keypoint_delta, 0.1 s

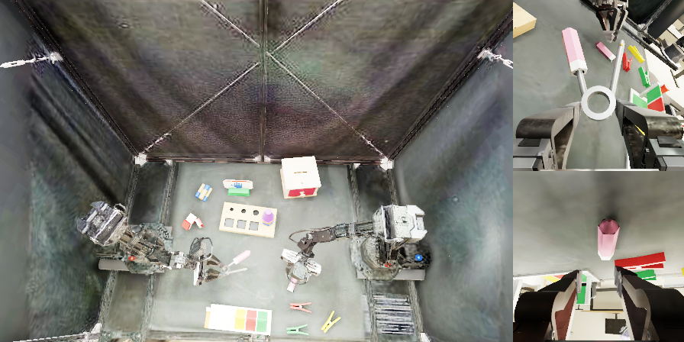R 127 1178 122, -31 74 -60, 91 4 -42, 35. L -138 1148 147, 92 38 -11, 13 -54 -83, 38. Camera 1239, -1 90 44, 100 1 0

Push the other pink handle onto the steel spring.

R507513502500503502507500497 L500500500495520531505480468
